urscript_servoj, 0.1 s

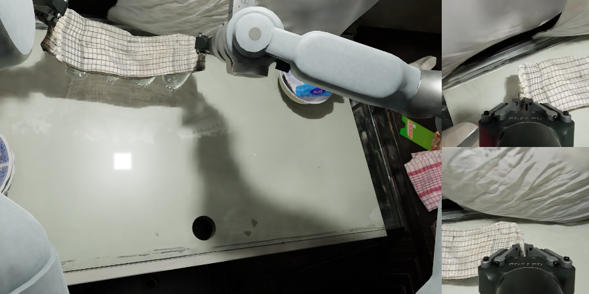R joints -152 -69 103 87 150 -12 65, 629 -50 180, 50 -3 -86, -8 -100 -1, 9. L joints 127 75 -33 -65 -140 38 23, 658 274 177, 24 -9 -97, -36 -93 0, 8. Camera 148 198 868, 31 -34 -89, -11 -94 32
servoj([-2.6465, -1.2039, 1.8011, 1.5128, 2.6167, -0.2095, 1.1430]) # right
rq_move(233) # right
servoj([2.2213, 1.3095, -0.5791, -1.1321, -2.4383, 0.6566, 0.4028]) # left
rq_move(234) # left

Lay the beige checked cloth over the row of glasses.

servoj([-2.6654, -1.2021, 1.7894, 1.5091, 2.6002, -0.1988, 1.1278]) # right
rq_move(255) # right
servoj([2.2427, 1.3058, -0.5792, -1.1236, -2.4433, 0.6425, 0.3980]) # left
rq_move(255) # left
